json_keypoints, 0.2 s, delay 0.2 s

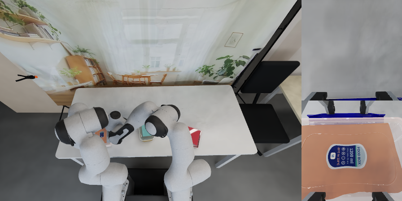R 341 319 88, -5 38 -92, 99 15 1, 49. L 312 467 69, 3 -9 -100, 99 17 1, 50. Camera -148 -40 1255, 57 2 -82, 2 -100 -1
{"right": {"points": [347.1, 272.8, 198.7, 307.2, 313.3, 87.6, 374.9, 323.9, 88.3]}, "left": {"points": [309.0, 477.4, 188.9, 346.9, 472.9, 69.9, 277.9, 461.0, 68.9]}}

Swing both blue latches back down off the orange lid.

{"right": {"points": [349.1, 276.4, 173.2, 306.7, 315.2, 62.2, 376.1, 326.4, 61.9]}, "left": {"points": [309.9, 485.4, 185.2, 346.8, 477.7, 66.1, 278.1, 465.8, 66.0]}}
